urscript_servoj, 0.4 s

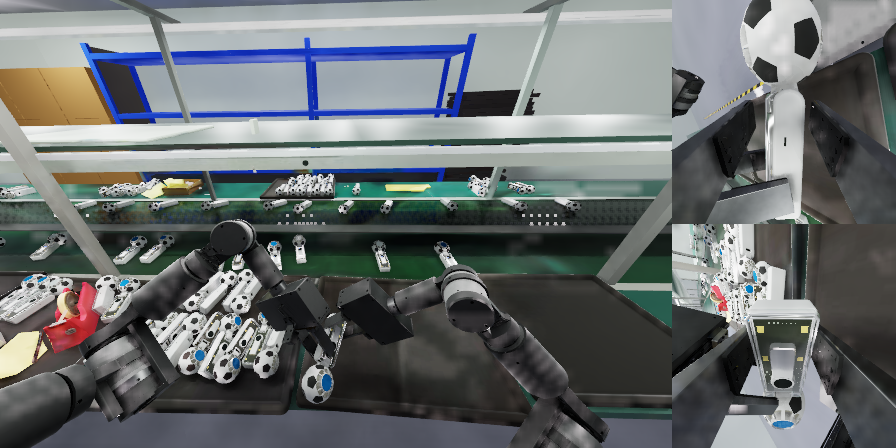R joints 141 -98 47 91 51 -82 -107, 471 3 159, 16 74 -65, -7 -65 -76, 42. L joints -143 -96 139 -81 -73 97 138, 421 38 161, -32 -53 -79, 34 71 -61, 44. Torso joints 502. Base. Camera 138 -2 637, 87 0 -49, -1 -100 -2
servoj([2.4637, -1.7021, 0.8275, 1.5916, 0.8826, -1.4341, -1.8748]) # right
rq_move(131) # right
servoj([-2.4886, -1.6714, 2.4286, -1.4159, -1.2701, 1.6860, 2.4036]) # left
rq_move(124) # left
set_torso([0.502])
set_base([0.000, 0.000, 0.0000])

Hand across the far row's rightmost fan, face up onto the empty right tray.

servoj([2.4758, -1.6673, 0.8166, 1.6062, 0.9033, -1.4489, -1.8149]) # right
rq_move(255) # right
servoj([-2.5571, -1.6095, 2.3573, -1.4465, -1.3156, 1.7398, 2.3048]) # left
rq_move(150) # left
set_base([0.000, 0.000, 0.0002])
